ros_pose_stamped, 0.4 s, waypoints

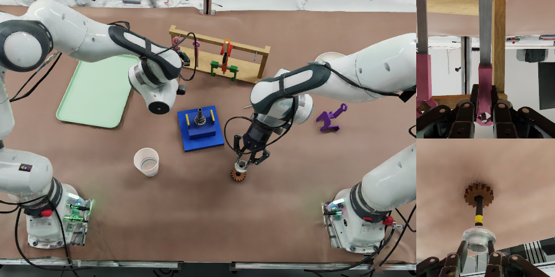R 120 -125 119, -57 37 -74, -53 -85 -2, 29. L 591 129 163, 96 -9 -27, 9 100 0, 13. Camera -262 6 1100, 44 -1 -90, 1 -100 2
right_pose: {position: {x: 0.1203, y: -0.1247, z: 0.1194}, orientation: {x: -0.896, y: 0.255, z: 0.347, w: 0.108}}
right_gripper: {position: 0.0290}
left_pose: {position: {x: 0.5909, y: 0.1294, z: 0.1626}, orientation: {x: 0.035, y: 0.797, z: -0.029, w: 0.602}}
left_gripper: {position: 0.0133}

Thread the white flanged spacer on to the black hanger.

right_pose: {position: {x: 0.1203, y: -0.1246, z: 0.1194}, orientation: {x: -0.896, y: 0.254, z: 0.347, w: 0.108}}
right_gripper: {position: 0.0002}
left_pose: {position: {x: 0.5897, y: 0.1268, z: 0.1634}, orientation: {x: 0.037, y: 0.797, z: -0.032, w: 0.603}}
left_gripper: {position: 0.0000}
